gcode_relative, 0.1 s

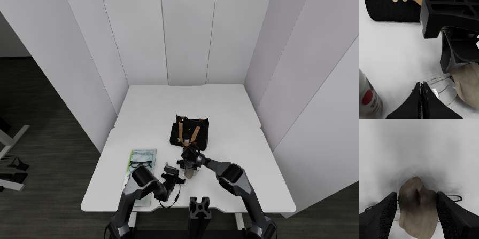R 354 -7 32, 16 -3 -99, -16 -99 1, 52. L 331 66 17, 80 -32 -51, -32 -94 8, 0. Camera -126 27 973, 69 2 -72, 1 -100 -2

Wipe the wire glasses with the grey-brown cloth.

T1 G91 G1 X0.2 Y6.2 Z-0.1 A0.0 B0.0 C0.0 S41.5
T2 G91 G1 X0.0 Y0.0 Z0.0 A0.0 B-0.1 C0.3 S0.0
